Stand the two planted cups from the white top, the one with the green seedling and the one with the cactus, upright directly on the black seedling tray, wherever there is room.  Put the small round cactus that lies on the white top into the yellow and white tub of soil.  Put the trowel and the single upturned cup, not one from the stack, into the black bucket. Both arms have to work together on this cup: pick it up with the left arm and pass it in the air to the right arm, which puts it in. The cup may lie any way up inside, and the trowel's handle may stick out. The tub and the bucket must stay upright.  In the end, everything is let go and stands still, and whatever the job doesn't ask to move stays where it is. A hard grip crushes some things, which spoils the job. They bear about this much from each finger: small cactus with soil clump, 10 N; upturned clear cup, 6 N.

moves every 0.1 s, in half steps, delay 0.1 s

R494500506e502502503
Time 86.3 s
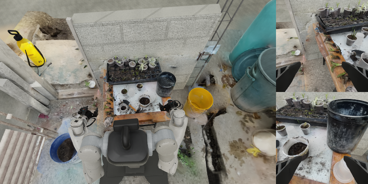C561 R553782386472557577595503532083e548773268 L404781374515557581598500482083e426771254

R478498525505496504500e505504516
R451496550508490509500e512510535
R429496572510488513500e517512553
R407494586511484514500e520512565
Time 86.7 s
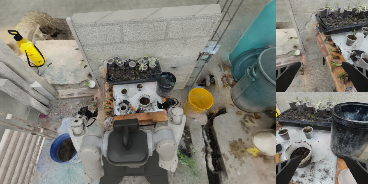C561 R544782395465552578593507536083e550774274 L404781374515557581598500482083e426771254

R389498592509482515500e524510576
R379502593507482512500e525506585
R375512586502484508500e526500591
R378522577499486505500e529492592
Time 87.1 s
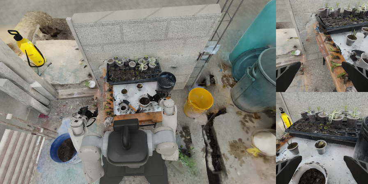C561 R521783414452544576587514547083e555775290 L404781374515557581598500482083e426771254

R391536567495488499500e529486592
R414552558492492491500e528480590
R439562550491498485500e529474583
R467572543489502481500e527470577
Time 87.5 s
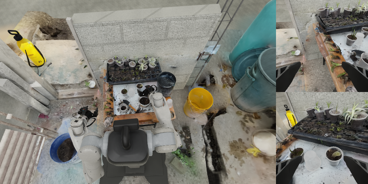C561 R503793426452550572586513549083e561772308 L404781374515557581598500482083e426771254

R492572537489506478500e524468567
R517568532489508478500e522468557
R527556526492508479500e518472545
R531540521494508482500e514478531
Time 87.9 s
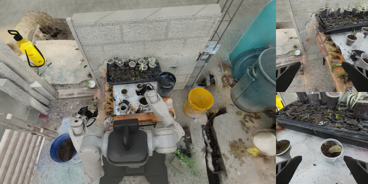C561 R505807433464562570590503543083e565766319 L404781374515557581598500482083e426771254

R521524511497504490500e509486518
R510508506e504494507
R504502502
hold
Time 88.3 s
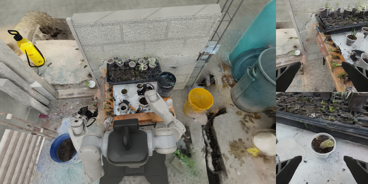C561 R507810434468564569591500542083e566764322 L404781374515557581598500482083e426771254

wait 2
R498506508
R494514517
R490518522
R493512516
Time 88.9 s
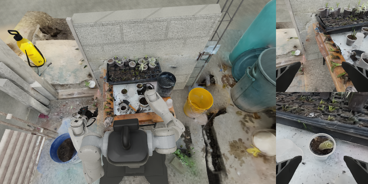C561 R506812437468564569591500542083e565764324 L404781374515557581598500482083e426771254

R493512516
R490516518
R488518519
R491518520
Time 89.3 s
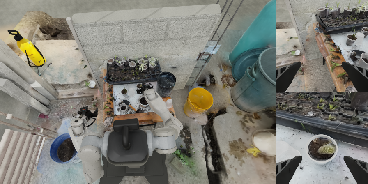C561 R505815440468564570591500542083e561763327 L404781374515557581598500482083e426771254

R491516520
R491518520
R489518521
R490516518
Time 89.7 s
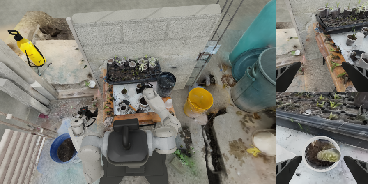C561 R503819444468564570591500542083e558763331 L404781374515557581598500482083e426771254

R491514517
R492512514
R493510511
R494504506502500499466
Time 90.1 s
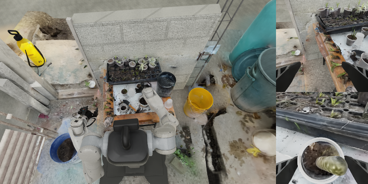C561 R502821447468564570591500542083e555762333 L404781374515557581598500482083e426771254

R498500501502500499466
R497500499500500500479
R497500499500500500489
R497500499500500500489
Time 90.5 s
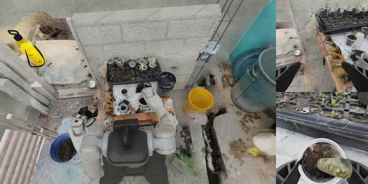C561 R502821448468564570591500541061e554762334 L404781374515557581598500482083e426771254

R496502498500500500489
R499486494
R500472488
R503458489
R504454488
R503470493
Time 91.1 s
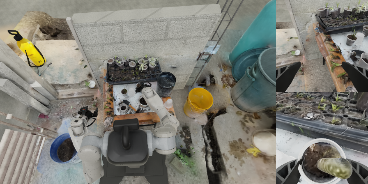C561 R501815445468564570591500542061e557762332 L404781374515557581598500482083e426771254

R503490501
hold
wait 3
R504472502
R503446505
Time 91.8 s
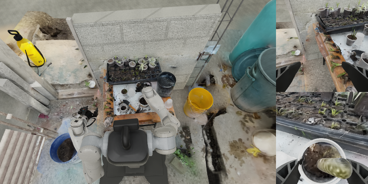C561 R502813444469565569591500542061e558762332 L404781374515557581598500482083e426771254

R503408517503504501490
R504386523503508501490
R504414530504508502490
R500458531504508502490
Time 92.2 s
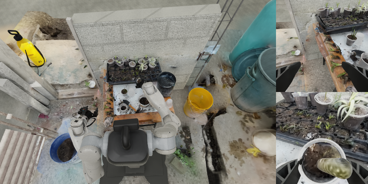C561 R503795448471564571593500537061e558760334 L404781374515557581598500482083e426771254

R505486525500508500490e494484522
R505484525500508500490e497482523
R510480529502508499490
R505482527500508500490
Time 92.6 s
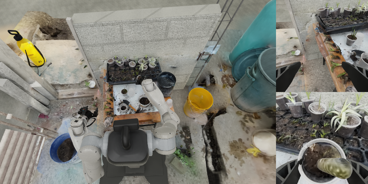C561 R505793453476564573595499532061e556758338 L404781374515557581598500482083e426771254

R505482527500508500490
R503484521501506502490
R505494520501508502490
R506502526500510500490e493482520
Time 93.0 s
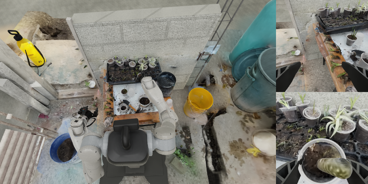C561 R506791458480564574597500526061e553756341 L404781374515557581598500482083e426771254

R506502529500510500490e491478524
R511500531501508497490
R506502529500508500490
R504500530501510502490
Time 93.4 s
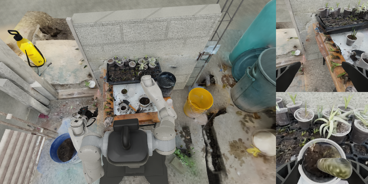C561 R507792463485565575598500520061e550753345 L404781374515557581598500482083e426771254

R507500531502510499490
R506500522502508499490
R503508517
R502518515500504500490
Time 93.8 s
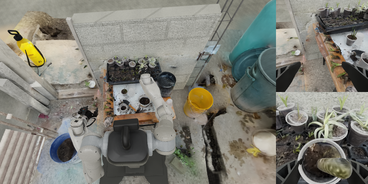C561 R509793468489564576599500514061e546751348 L404781374515557581598500482083e426771254

R504522514500506500490
R501522513
R499516510
R499510505
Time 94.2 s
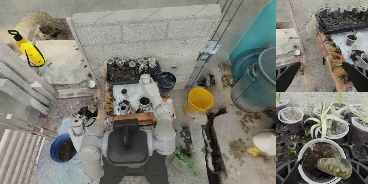C561 R510798470491565576599500511061e544750349 L404781374515557581598500482083e426771254

R498508504
R498508501
R498504501
R497502502500500500522
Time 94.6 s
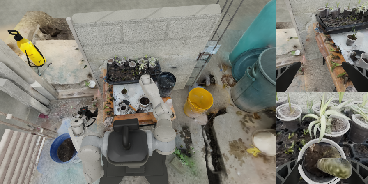C561 R510800470491564576599500511061e543750349 L404781374515557581598500482083e426771254

R496500500500500500522
R496498500500500500515
hold
hold
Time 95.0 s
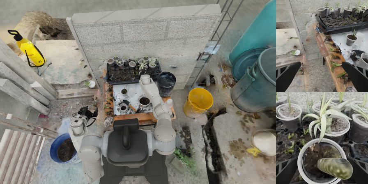C561 R509800470492564576599500511082e543750349 L404781374515557581598500482083e426771254

hold
hold
R502484487
R504468475
R506450459
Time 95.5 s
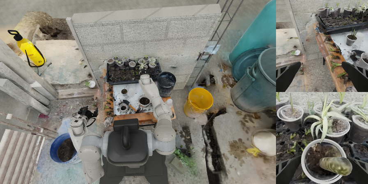C561 R509797468492565576599500511082e545751347 L404781374515557581598500482083e426771254

R506440448
R505444453
R504454463e536506483
R504476479e526498494
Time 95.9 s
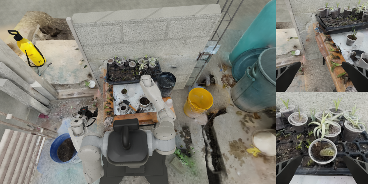C561 R510786459491565576599501511082e550755343 L404781374515557581598500482083e426771254

R504492495
hold
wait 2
R512482493502496499500
R524464486503492501500
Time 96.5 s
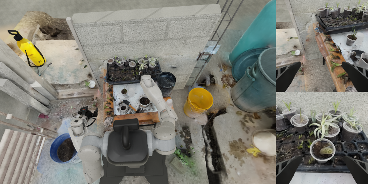C561 R511783457491564576599500513082e556754341 L404781374515557581598500482083e426771254

R539436479505486501500
R547420474507482503500e590464483
R561420470509480504500e611448476
R568426466512476500500
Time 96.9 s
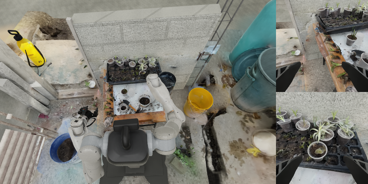C561 R520769452479561577597502525082e569750338 L404781374515557581598500482083e426771254

R549464473507482500500
R532496483504490500500
R523514484503492501500e542470477
R527514486503492501500e542466477
